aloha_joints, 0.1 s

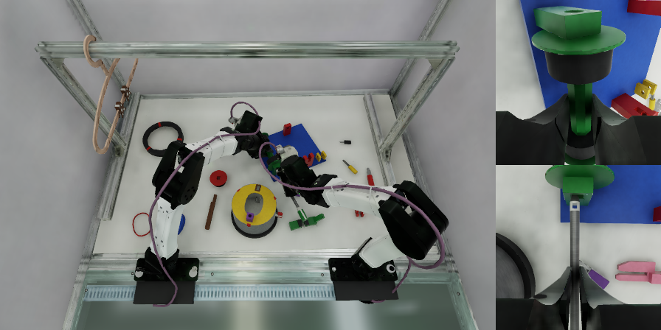R joints 43 86 41 -4 14 14, 282 -90 64, 63 27 -73, 39 -92 0, 10. L joints -33 124 90 -18 3 -63, 430 -30 57, 46 -39 -80, 32 -77 56, 22. Camera -167 16 969, 51 3 -86, -1 -100 -4
[-0.582, 2.156, 1.562, -0.317, 0.057, -1.095, 0.24, 0.742, 1.493, 0.720, -0.073, 0.240, 0.248, 0.11]

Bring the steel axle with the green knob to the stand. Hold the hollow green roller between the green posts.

[-0.582, 2.162, 1.568, -0.326, 0.052, -1.093, 0.10, 0.742, 1.493, 0.720, -0.073, 0.240, 0.248, 0.00]
